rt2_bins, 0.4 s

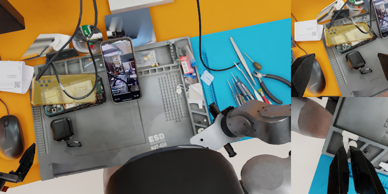R 94 -133 43, -9 29 -95, 94 35 2, 5. L 162 273 173, 74 -33 -59, -38 -92 4, 82. Camera 104 18 698, 17 -4 -98, -21 -98 0

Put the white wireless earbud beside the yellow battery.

0 126 123 124 128 128 123 255 128 128 128 128 128 128 0
